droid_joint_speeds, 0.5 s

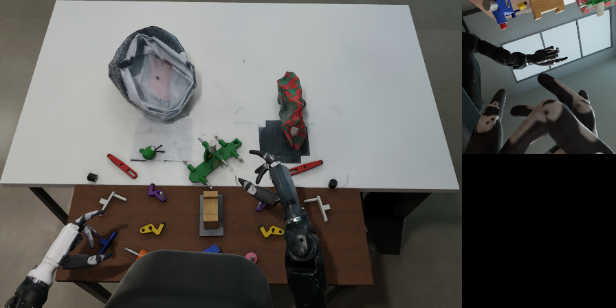R joints -24 -4 5 -23 -23 31 18, 480 -59 234, 24 93 26, 84 -34 43, 60, tips -75 77 154, -81 151 162, -83 101 130, -110 121 131, -96 103 84. L joints 12 35 17 -36 -7 17 -24, 321 259 168, 24 -97 6, 93 25 29, 86, tips 65 75 157, 68 175 159, 74 111 130, 101 133 132, 88 112 84. Camera 28 -40 1102, 49 2 -87, 5 -100 1

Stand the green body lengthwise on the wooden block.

[-0.49, 0.17, -0.32, 0.58, -0.67, -0.01, 0.92, 0.49, 0.000, 0.009, -0.001, 0.000, -0.014, 0.000, 0.000, 0.000, 0.000, 0.000, 0.000, 0.000, 0.000, 0.000, 0.000, 0.00, 0.00, 0.00, 0.00, 0.00, 0.00, 0.00, 0.00, 0.000, 0.000, 0.000, 0.000, 0.000, 0.000, 0.000, 0.000, 0.000, 0.000, 0.000, 0.000, 0.000, 0.000, 0.000]
